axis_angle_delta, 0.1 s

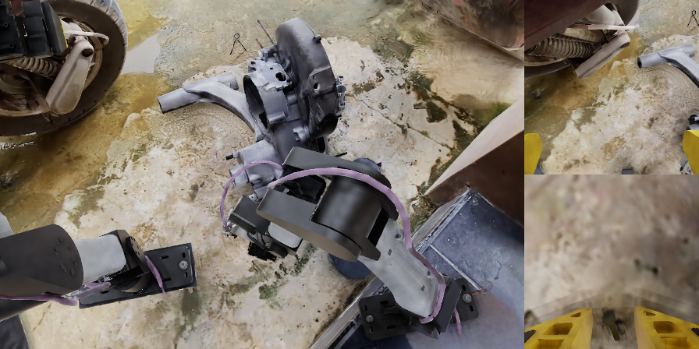R 122 37 10, 10 21 -97, 97 -22 5, 28. L 254 379 486, 45 16 -88, 31 -95 -1, 94. Camera -35 12 899, 33 5 -94, 11 -99 -1

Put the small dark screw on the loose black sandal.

right position: -0.2 -0.2 -0.3; rotation: 0.35 -0.93 -0.10 0.4; gripper: 0.0
left position: 0.0 0.0 0.0
